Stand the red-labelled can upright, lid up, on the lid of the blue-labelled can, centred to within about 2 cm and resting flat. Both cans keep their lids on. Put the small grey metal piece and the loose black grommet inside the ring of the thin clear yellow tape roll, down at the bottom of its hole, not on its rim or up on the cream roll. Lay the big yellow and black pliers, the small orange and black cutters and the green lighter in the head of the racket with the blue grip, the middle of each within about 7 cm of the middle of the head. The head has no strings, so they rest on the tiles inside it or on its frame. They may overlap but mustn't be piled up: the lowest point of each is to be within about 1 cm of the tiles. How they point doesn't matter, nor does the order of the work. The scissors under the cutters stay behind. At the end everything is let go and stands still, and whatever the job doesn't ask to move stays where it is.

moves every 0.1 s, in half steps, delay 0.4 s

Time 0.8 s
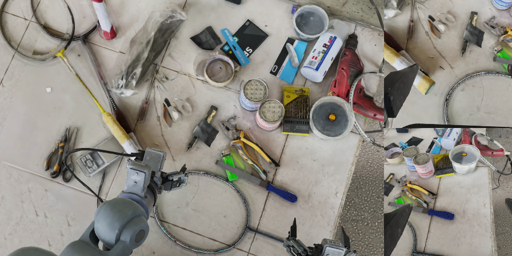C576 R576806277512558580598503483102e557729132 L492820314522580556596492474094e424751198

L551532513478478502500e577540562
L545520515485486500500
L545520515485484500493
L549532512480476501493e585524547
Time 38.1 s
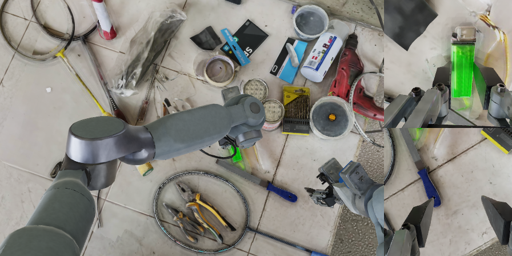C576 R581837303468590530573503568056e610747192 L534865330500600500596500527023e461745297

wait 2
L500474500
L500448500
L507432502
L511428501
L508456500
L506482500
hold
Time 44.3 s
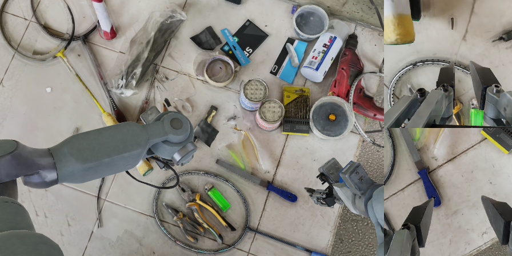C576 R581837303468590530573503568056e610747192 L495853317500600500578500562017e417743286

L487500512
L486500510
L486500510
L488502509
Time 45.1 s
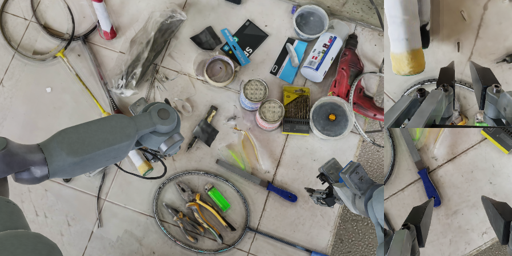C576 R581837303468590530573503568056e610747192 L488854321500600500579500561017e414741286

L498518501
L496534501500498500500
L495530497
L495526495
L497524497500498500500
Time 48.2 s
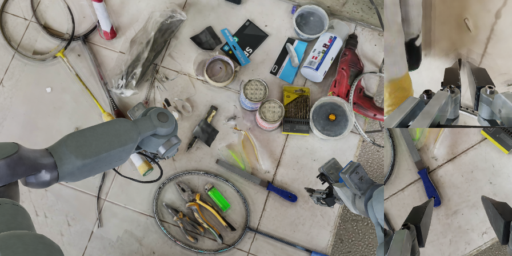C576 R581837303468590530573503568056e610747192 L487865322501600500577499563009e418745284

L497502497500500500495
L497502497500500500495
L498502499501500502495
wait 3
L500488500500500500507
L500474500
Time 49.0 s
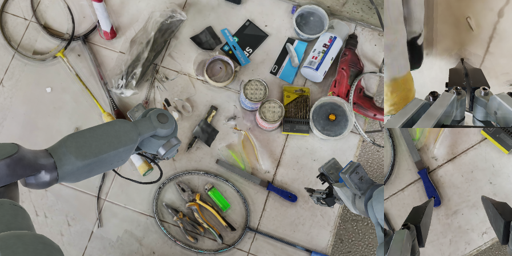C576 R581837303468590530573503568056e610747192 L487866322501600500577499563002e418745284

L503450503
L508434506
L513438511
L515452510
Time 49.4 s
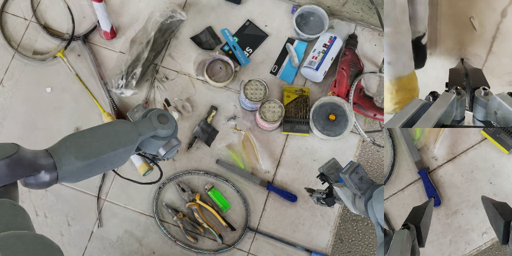C576 R581837303468590530573503568056e610747192 L486865321499600500577500563002e417744284

L510474508
L506486509
L506494507
L506494507
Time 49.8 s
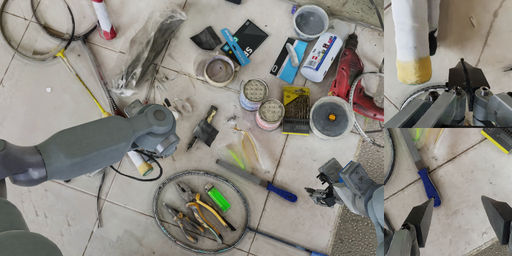C576 R581837303468590530573503568056e610747192 L486855321499600500577501563002e413741285

L506494507
L506494507
L505496505
L503498503
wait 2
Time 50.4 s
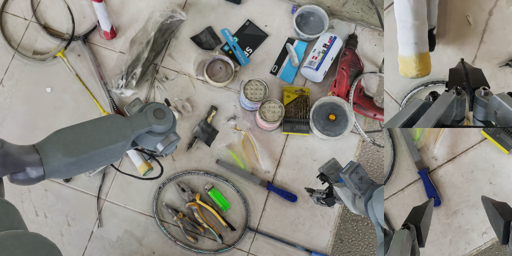C576 R581837303468590530573503568056e610747192 L486853321500600500578500563002e412741285

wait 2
L514498521502506499500
L527496540506512498500
L537496559510514499500
L535498561510516499500
L538498562510516499500
L518498543508510500500
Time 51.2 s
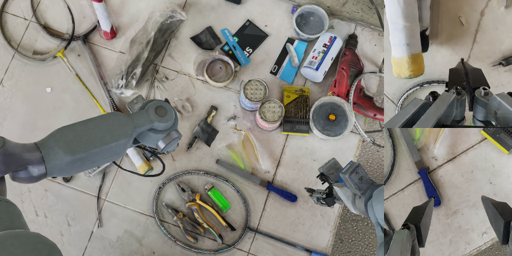C576 R581837303468590530573503568056e610747192 L489852324501600501579498561002e414741287

L521500540508510500500e524508506
L528500550509514502500e533510508
L541496561510514499500
L523498546508508498500
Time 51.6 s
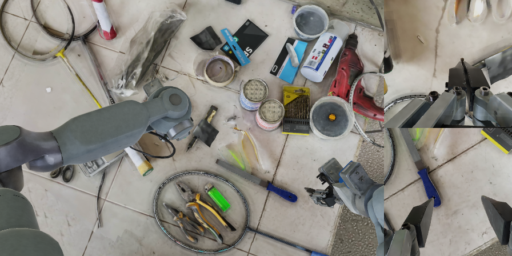C576 R581837303468590530573503568056e610747192 L497851336503600508585493552002e421741291

L518500543506510500500
L526500551509514502500
L541494566512516499500
L520498542506510500500
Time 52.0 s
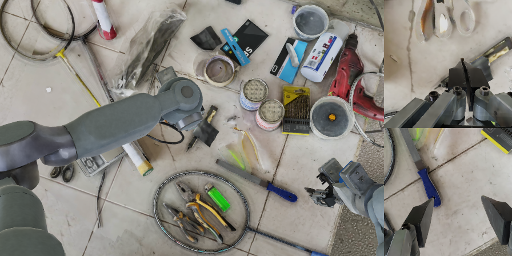C576 R581837303468590530573503568056e610747192 L504850345505599514589489544002e427742294

L515502541507510502500
L527502553508514500500e536504509
L539498562510516499500e544502511
L520498542506508500500
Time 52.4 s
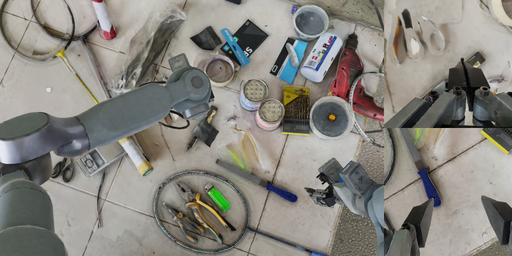C576 R581837303468590530573503568056e610747192 L510849355508598519593486535002e433742297

L518498543508510500500
L527500553510514499500
L536498563510516499500
L520498542507510502500
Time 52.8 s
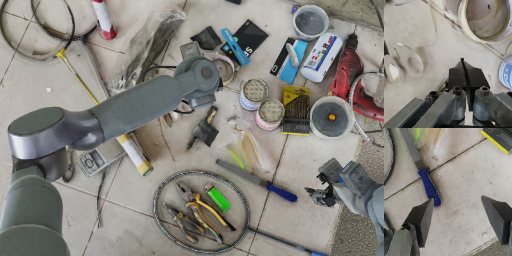C576 R581837303468590530573503568056e610747192 L517848365510597524595484525002e440741299

L510520539507506502500
L517538541506510500500
L517542541505510503500
L498528532503504505500
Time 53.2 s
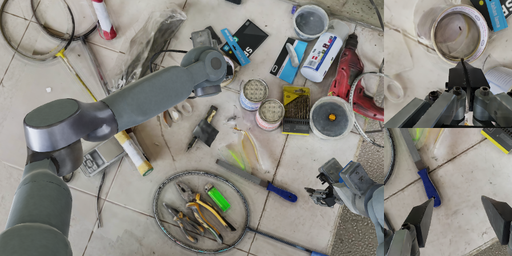C576 R581837303468590530573503568056e610747192 L524847375515595529597481515002e447740302

L491530519
L490534511
L493534506
L491528506
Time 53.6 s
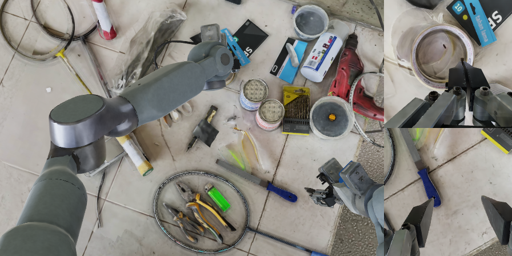C576 R581837303468590530573503568056e610747192 L529853382517593532598480508002e457739304

L489524507
L491520505
L490514503
L492512502
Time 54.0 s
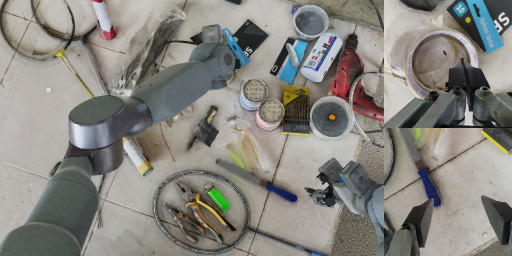C576 R581837303468590530573503568056e610747192 L529858384517593532598480507002e465739303

L495514503
L495516503
L493512504
L488508503501500502514
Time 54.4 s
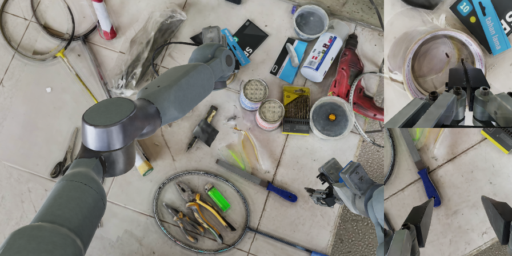C576 R581837303468590530573503568056e610747192 L529861385516593532598480508002e471739302

L490504503501500502510
L494502500501500502507
L496502499
hold
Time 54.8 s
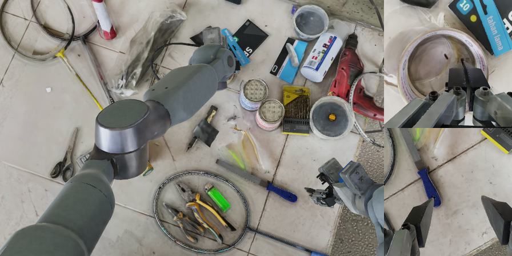C576 R581837303468590530573503568056e610747192 L529864385516593532598480508004e476738301

L496502499
hold
hold
hold
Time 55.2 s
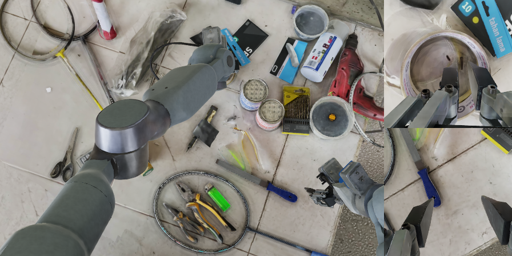C576 R581837303468590530573503568056e610747192 L529864385516593532598481508012e476738301

hold
L497478497
L496456493
L507430481499510498500
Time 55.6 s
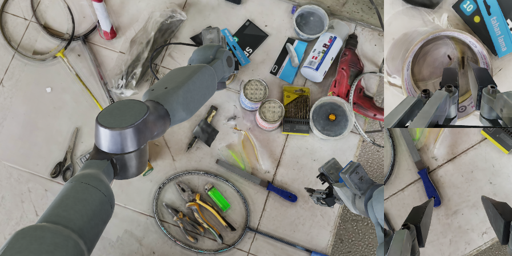C576 R581837303468590530573503568056e610747192 L529864385516593532598481508012e474738302

L524414465498520499500
L528436457496530501500
L528466459495536503500
L519490462494536508500
L508496469496536509500
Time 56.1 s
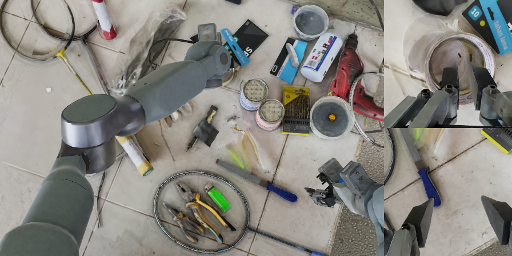C576 R581837303468590530573503568056e610747192 L524855383513594531599484505012e460738304

L507500471496536509506
L508502469496536509506
L508502469496536509506
L510504468494536510500e517464526
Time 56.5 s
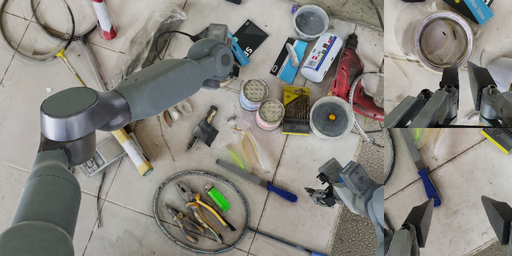C576 R581837303468590530573503568056e610747192 L528849375516596524598488482012e453735307

L510504468494536510500e524460529
L503502474497536511500
L499504473497536511500
L503504472496536509500
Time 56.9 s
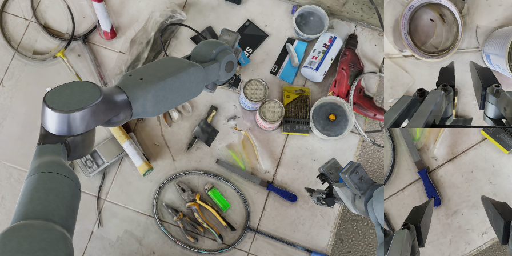C576 R581837303468590530573503568056e610747192 L529850368515597517590493458018e454732309

L503502474497536511506
L500504475497536513506e557448520
L501502475497538511506
L499502480497534511500
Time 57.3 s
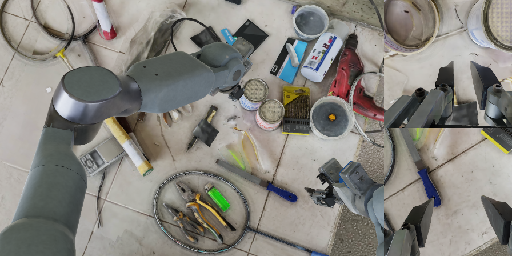C576 R581837303468590530573503568056e610747192 L531852361512599509577496436018e460724314

L495502489498520509500
L500500492500516506500
L500500492499516504500
L505500488499518504500
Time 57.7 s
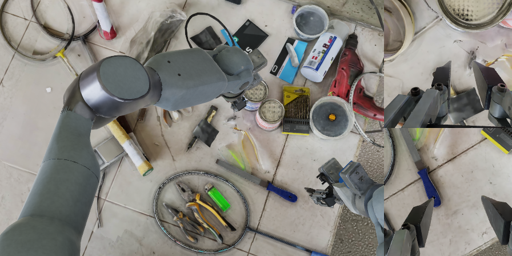C576 R581837303468590530573503568056e610747192 L532853354507600503558499418024e469716318

L505500486497516505500
L503500489497516505500
L500500494499516504500
L501500496501510502500
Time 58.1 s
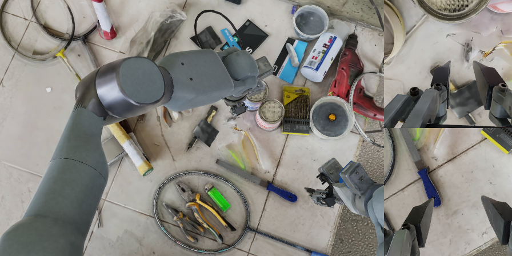C576 R581837303468590530573503568056e610747192 L532853352503600502547500411025e475713318

hold
Le512492499
Le512492499
L501496502
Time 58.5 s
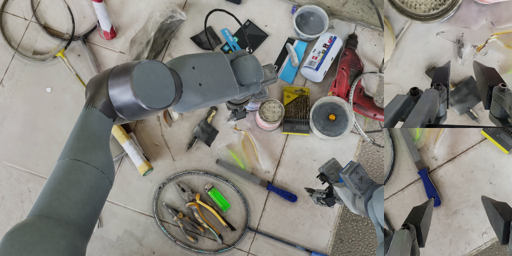C576 R581837303468590530573503568056e610747192 L532854349500600500537500407025e479712317

hold
hold
hold
hold
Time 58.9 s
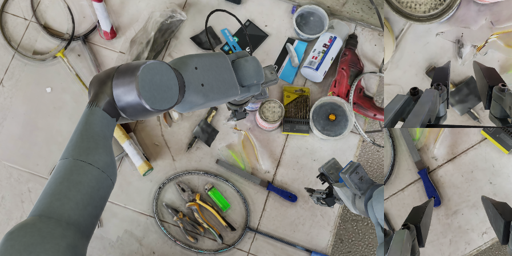C576 R581837303468590530573503568056e610747192 L532854349500600500536500407025e480711317

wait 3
L502520501
L502534501500498500500
L501530502
L497524505501496502500
L500522508
L499524502
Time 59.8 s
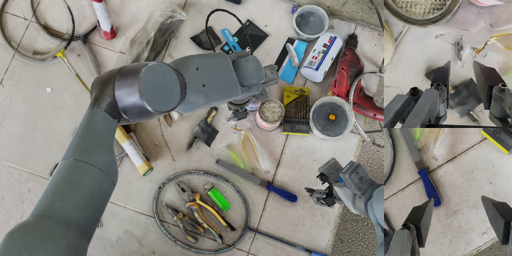C576 R581837303468590530573503568056e610747192 L533855349501600500536499407025e481712316

L499520502
L501516502500496500500
L504514499
L502514499
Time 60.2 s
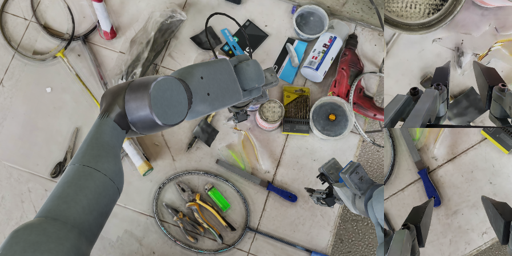C576 R581837303468590530573503568056e610747192 L533860349500600500537500407025e484718313

L501512498
L501510498
L501508498
L499506498
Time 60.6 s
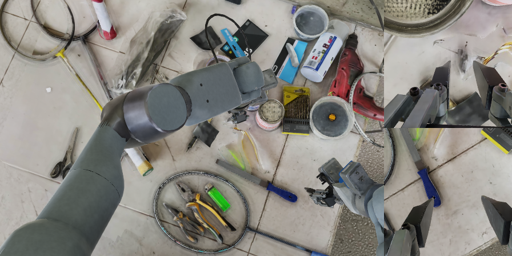C576 R581837303468590530573503568056e610747192 L533863350500600500538500408025e483723310

L499502498
hold
hold
hold
